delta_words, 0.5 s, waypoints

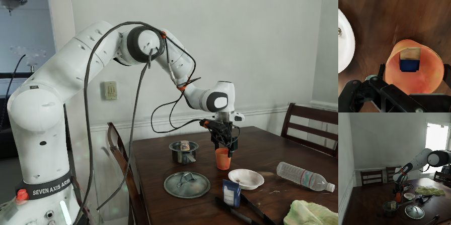R 245 412 901, 0 100 0, -52 -1 85, 82. Camera 482, -1 21 98, 100 4 0

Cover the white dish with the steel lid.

R left 4 up 25 near 3 open 6
